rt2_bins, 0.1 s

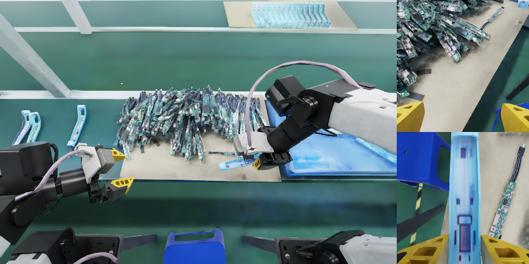R 229 -152 99, -13 36 -93, 98 22 -5, 24. L 193 198 112, 46 -73 -51, -85 -53 1, 66. Camera 57 -1 559, 49 1 -87, 2 -100 -1

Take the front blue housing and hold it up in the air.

0 129 133 127 128 127 129 220 127 116 126 129 130 118 75
